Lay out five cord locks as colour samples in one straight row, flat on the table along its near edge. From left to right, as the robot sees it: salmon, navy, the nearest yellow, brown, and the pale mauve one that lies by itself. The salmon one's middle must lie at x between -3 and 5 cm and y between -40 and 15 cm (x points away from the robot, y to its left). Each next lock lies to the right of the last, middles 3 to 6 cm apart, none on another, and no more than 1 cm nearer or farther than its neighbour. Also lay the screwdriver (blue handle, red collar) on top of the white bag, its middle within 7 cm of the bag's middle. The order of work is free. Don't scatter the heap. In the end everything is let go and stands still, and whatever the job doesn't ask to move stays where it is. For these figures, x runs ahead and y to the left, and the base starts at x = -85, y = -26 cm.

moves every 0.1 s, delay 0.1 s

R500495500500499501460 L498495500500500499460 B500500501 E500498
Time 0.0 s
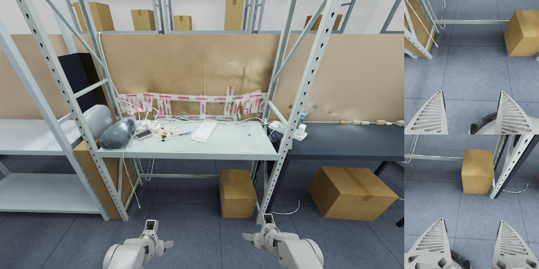C533 R566712352501586551600499499119e554607232 L447716345499588547600502499119e436607231 E500533

R500491500500499502460 L497490501500501499460
R499482498499495503460 L493480501500503498460
R499475497499492504461 L490472501499505498460
R500469498499488502469 L485465501499508499460
R500466497499486500492 L486462501499510500482
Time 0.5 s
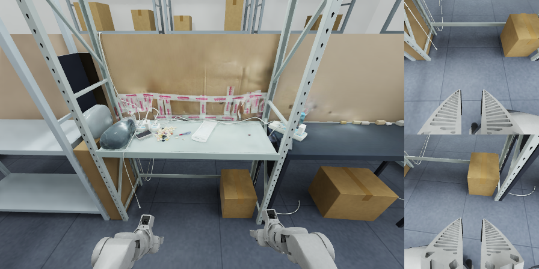C533 R564703352493586551600504508038e560608232 L445707346504588547600499493036e430605231 E500533

R497465497499483497500 L485460502498512502500
R496464497499481496500 L487460502498513503500
R496463498499478494500 L488458504498514504500
R497463499500477492500 L489459503497515505500
R496463499500475491500 L489458503497517506500
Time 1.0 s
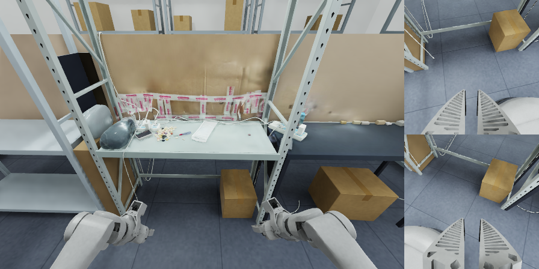C533 R561686350482588545592499539035e581605234 L440688346511590542596501472025e412597237 E500533

R495463499499474490500 L488458503496517507500
R497462500499473488500 L482455503495519510500e432414554
R497460501499472487500 L480449502495522512500e443407558
R497459502499470486500 L473444505495524514500e456402559
R497457505499470486500 L471443511496522514500e474410552
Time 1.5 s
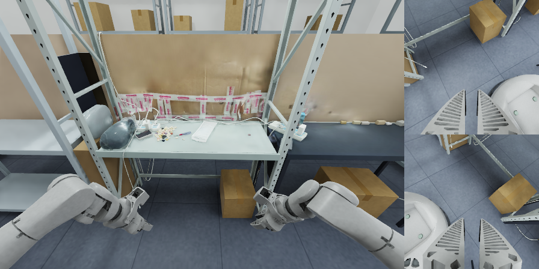C533 R555670346479593531562488578035e606593250 L441672343516594529582504443025e388571255 E500533

R497454509499468485500 L480445516497521511500
R495451514500467486500 L487446517497521509500
R492446517498465486500e511442564 L491444518496522509500
R489445517497464487500e500445564 L494441519496523509500e508443539
R486446517496464488500e491450560 L497440519495523509500e511447537
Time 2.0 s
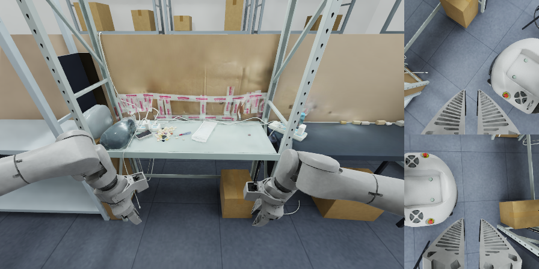C533 R550656340488599511507490599035e617570277 L435654341508599511554505416025e383539276 E500533

R485448517495465489500e486442560 L500439518494524508500e514449535
R487462516498476492500 L502449518496519506500e513458527
R490470518500485496500 L502460519499512504500e510467517
R495486507500493498500 L502478515501505501500
R498493505 L501490509
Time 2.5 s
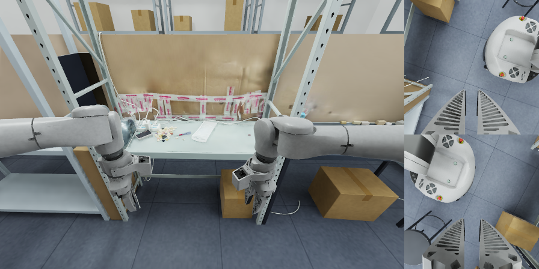C533 R545640343500600500464500593035e613550297 L435637343500600499529499404025e388523288 E500533

L499498503
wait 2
B505501500
B509503500
B514504500
B518506500
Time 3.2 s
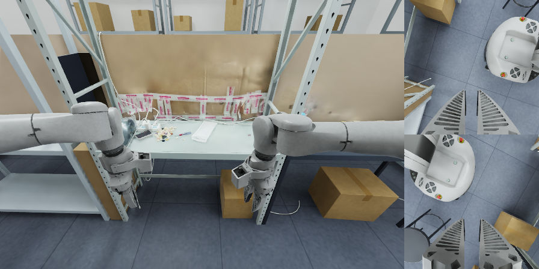C533 R545639344500600500463500593035e612549299 L435636345500600500528500404025e388521289 E500533

B520507499
B521507499
B521508499
B521508499
B521508500
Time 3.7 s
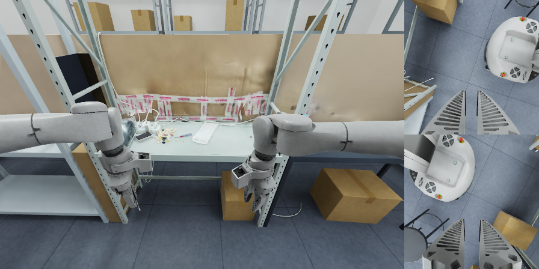C533 R543640344500600500463500593035e611550298 L434637345500600500528500404025e386522288 E500533

B522508500
B522507499
B522507499
B522507499
B521508499
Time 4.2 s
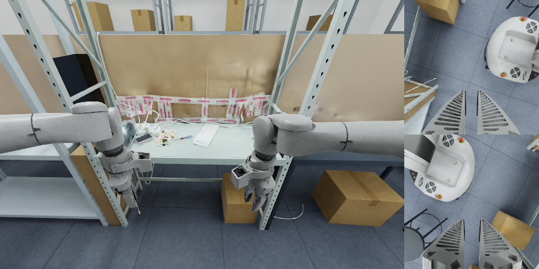C533 R545642344500600500463500593035e613551298 L436638344500600500528500404025e389524288 E500533

B521508499
B521508499
B521508499
B522508499
B522508499
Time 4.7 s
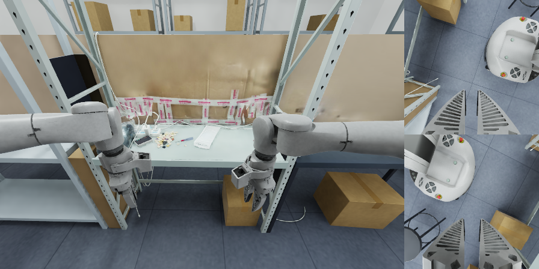C533 R542642342500600500465500594035e609551295 L433638346500600500526500403025e384523291 E500533

B522508499
B522507499
B521507499
B521507499
B521508499
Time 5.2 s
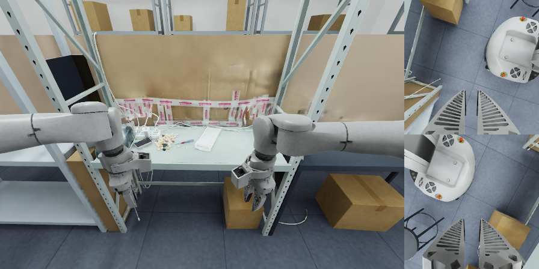C533 R546642343500600500462500593035e614551298 L436638343500600500529500404025e389524286 E500533

B521508499
B522508499
B522508499
B522508499
B522508499
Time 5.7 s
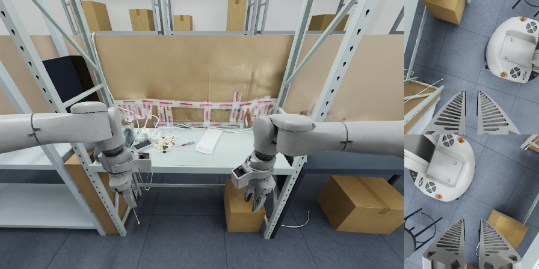C533 R543637342500600500462500593035e611547297 L433633341500600500529500404025e386519285 E500533

B521508499
B521507499
B521507499
B521507499
B522508499
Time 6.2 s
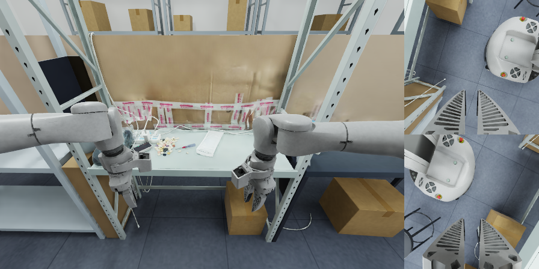C533 R544639345500600500463500593035e612548299 L434635346500600500528500404025e387521290 E500533

B522508499
B522508499
B522508499
B521508499
B521508499
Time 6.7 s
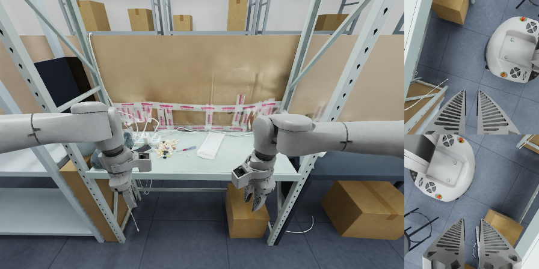C533 R546642347500600500463500593035e614551301 L436638347500600500529500404025e389524291 E500533

B521508499
B521507499
B522507499
B522507499
B522508499
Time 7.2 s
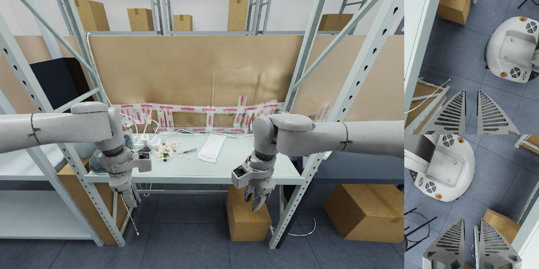C534 R545644340500600500464500593035e612553294 L435640341500600500528500404025e388526285 E500533

B522508499
B521508499
B521508499
B521508499
B521508499
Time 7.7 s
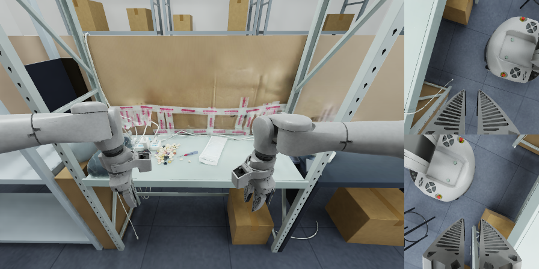C533 R544643344500600500463500593035e612553298 L434640344500600500528500404025e387525288 E500533

B521508499
B522508499
B522507499
B522507499
B522507499
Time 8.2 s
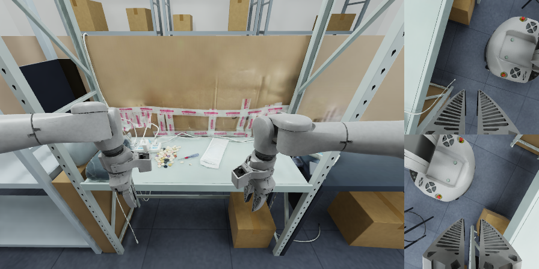C533 R546637345500600500464500593035e614546299 L437633346500600500528500404025e389519290 E500533

B521508499
B521508499
B521508500
B521508500
B522508499
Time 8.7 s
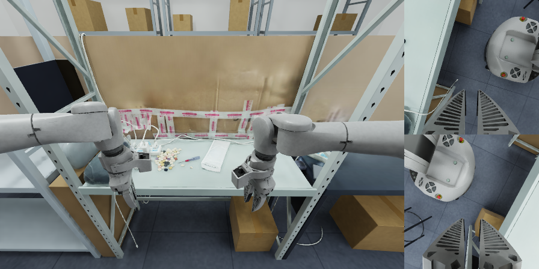C533 R544645344500600500464500593035e611554298 L434641345500600500528500404025e387527289 E500533

B522508499
B522508499
B522508499
B521507499
B521507499
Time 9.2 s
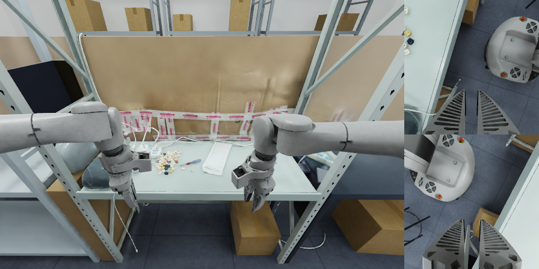C533 R545642341500600500463500593035e613552295 L436639342500600500528500404025e388524286 E500533

B521507499
B521508499
B521508499
B522508499
B522508499
